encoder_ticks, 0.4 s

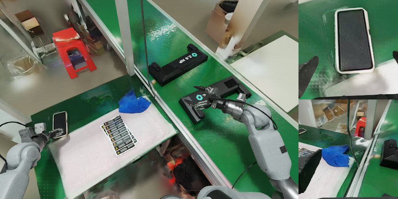R joints -114 37 108 114 67 -35 -41, 417 -443 283, 89 38 -26, 39 -92 0, 100. L joints -29 -37 65 -84 -106 41 -20, 708 255 81, 63 -17 -76, -26 -97 0, 100. Camera 132 -33 939, 46 -28 -84, -52 -85 0
746,2464,3273,3348,2814,1649,1579,100,1714,1625,2788,1093,841,2510,1819,100

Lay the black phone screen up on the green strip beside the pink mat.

746,2464,3273,3348,2814,1649,1579,100,1661,1589,2865,1131,811,2498,1836,100
